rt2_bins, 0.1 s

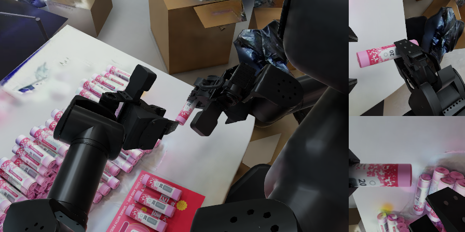R 369 -138 127, 57 -1 -82, 80 23 55, 20. L 376 -28 150, -26 -70 -66, -97 19 18, 47. Camera 45 333 954, 34 -40 -85, -76 -65 0

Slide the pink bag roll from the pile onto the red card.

0 127 127 128 129 127 123 255 128 123 130 128 128 133 139
